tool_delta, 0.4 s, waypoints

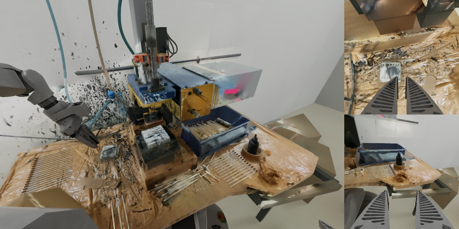R 442 452 156, 0 49 87, 99 -10 5, 74. L -370 462 484, 36 93 9, 24 0 -97, 19. Base. Camera 588, -1 53 85, 100 1 0

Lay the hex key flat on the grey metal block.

done
